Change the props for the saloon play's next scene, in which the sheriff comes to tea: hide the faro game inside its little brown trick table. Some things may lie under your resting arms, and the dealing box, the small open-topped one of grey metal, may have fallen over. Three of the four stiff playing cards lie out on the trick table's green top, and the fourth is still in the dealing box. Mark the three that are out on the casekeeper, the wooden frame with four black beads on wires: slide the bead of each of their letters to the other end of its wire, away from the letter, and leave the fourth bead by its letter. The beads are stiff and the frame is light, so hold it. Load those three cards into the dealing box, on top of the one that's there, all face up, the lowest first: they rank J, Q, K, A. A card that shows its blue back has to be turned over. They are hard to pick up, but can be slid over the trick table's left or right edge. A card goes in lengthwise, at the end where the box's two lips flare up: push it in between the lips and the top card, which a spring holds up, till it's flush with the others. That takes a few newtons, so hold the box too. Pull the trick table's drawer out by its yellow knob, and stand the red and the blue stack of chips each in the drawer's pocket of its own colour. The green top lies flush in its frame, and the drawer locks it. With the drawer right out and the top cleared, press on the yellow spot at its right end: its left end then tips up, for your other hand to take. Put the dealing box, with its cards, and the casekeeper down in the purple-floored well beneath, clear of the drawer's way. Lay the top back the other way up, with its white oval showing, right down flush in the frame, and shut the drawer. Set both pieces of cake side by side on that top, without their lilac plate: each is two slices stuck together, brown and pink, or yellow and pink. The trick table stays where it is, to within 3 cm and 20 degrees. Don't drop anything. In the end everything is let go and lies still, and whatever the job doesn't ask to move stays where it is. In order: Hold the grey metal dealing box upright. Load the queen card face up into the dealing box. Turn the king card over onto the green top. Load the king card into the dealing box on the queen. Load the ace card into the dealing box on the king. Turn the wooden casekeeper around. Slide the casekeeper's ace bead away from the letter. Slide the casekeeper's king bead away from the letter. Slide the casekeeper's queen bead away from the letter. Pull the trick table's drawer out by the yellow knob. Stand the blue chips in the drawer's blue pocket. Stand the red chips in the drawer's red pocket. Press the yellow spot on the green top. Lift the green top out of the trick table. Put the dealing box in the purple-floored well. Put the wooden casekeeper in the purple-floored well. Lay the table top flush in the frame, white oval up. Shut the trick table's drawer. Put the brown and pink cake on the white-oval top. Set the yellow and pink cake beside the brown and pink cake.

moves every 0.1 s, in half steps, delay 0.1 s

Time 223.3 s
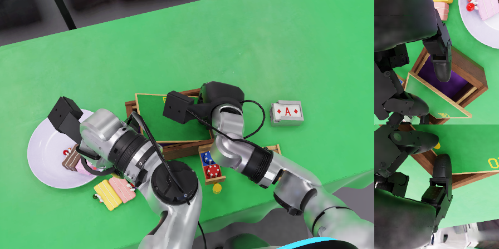C567 R514669326481598504490494599012e554639279 L476650313554532578544410507037e499611271

L525518506477512493505e475464507
L535516508489508495505e497472503
L530518505494504498505
L515514498494502500505
L514508502498502499505
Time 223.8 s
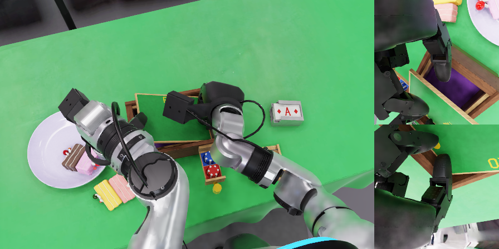C567 R514669326481598504490494599012e554639279 L480654314558542570543411518037e495606272

L517504505501502498505
L519504508502500499505
L519504508502500499505
L515504507502500499505e506486500
L511502505502500499505e502484501
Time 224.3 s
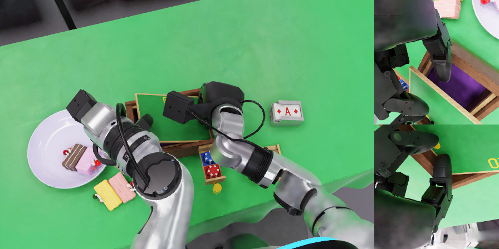C567 R514669326481598504490494599012e554639279 L483655314559542569542411518037e497606272

L506502500500502500505
L503504497498500499461
L502500499498502499461
L502498501500500500475
L501498502500502500492
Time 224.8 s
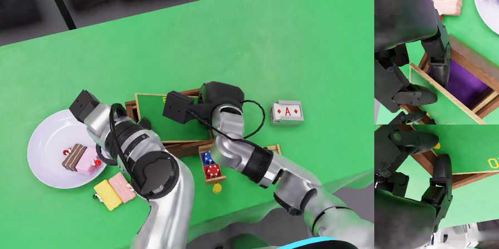C567 R514669326481598504490494599012e554639279 L483656314559541569542411518008e497604272

hold
hold
hold
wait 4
R504474501
R508448500
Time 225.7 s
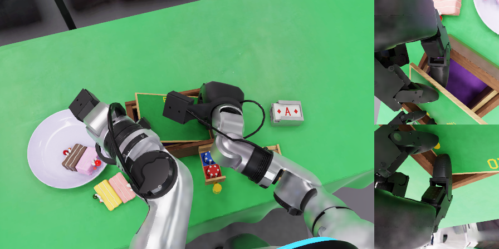C567 R514668325481598503490495599012e555639280 L483655315559542569542411518005e497604272

R532446505505502491500
R557460511507506483500
R574490512509508478518 L490494497
R576506512509508476518 L483488495
R577516515512508474512 L477486493498498499500
